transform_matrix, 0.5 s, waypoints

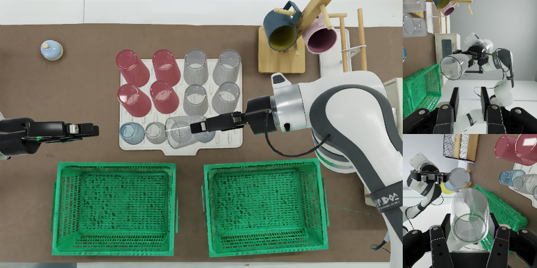R 529 -21 301, -13 92 -37, 16 -35 -92, 58. L 520 202 339, 9 -99 -4, 0 -4 100, 32. Camera 453 -16 879, 11 -2 -99, -1 -100 2
right matrix: 0.978 0.161 -0.134 0.529 0.183 -0.346 0.920 -0.021 0.101 -0.924 -0.368 0.301; gripper: 0.058
left matrix: 0.996 -0.001 0.094 0.520 0.093 -0.043 -0.995 0.202 0.005 0.999 -0.042 0.339; gripper: 0.032

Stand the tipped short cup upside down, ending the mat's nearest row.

right matrix: 0.933 0.328 -0.146 0.543 0.340 -0.678 0.652 -0.076 0.115 -0.658 -0.744 0.274; gripper: 0.018
left matrix: 0.997 0.003 0.080 0.512 0.080 -0.047 -0.996 0.234 0.001 0.999 -0.047 0.334; gripper: 0.088
